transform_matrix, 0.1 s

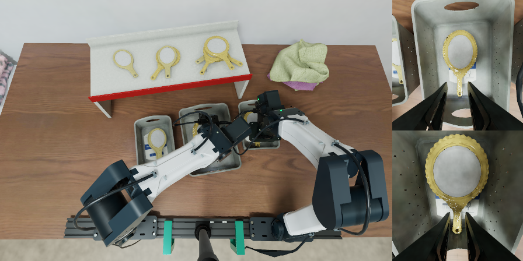R 319 -205 30, 15 -2 -99, 1 -100 3, 28. L 266 -12 87, 33 7 -94, 13 -99 -2, 37. Camera 65 34 792, 34 -1 -94, 1 -100 1
right matrix: 0.988 0.014 0.152 0.319 0.018 -1.000 -0.023 -0.205 0.152 0.026 -0.988 0.030; gripper: 0.028
left matrix: 0.936 0.130 0.326 0.266 0.115 -0.991 0.065 -0.012 0.331 -0.024 -0.943 0.087; gripper: 0.037

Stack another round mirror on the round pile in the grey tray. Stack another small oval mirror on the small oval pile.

right matrix: 0.988 0.006 0.152 0.322 0.011 -1.000 -0.030 -0.205 0.152 0.031 -0.988 0.040; gripper: 0.039
left matrix: 0.915 0.105 0.390 0.307 0.107 -0.994 0.016 0.007 0.389 0.027 -0.921 0.168; gripper: 0.039
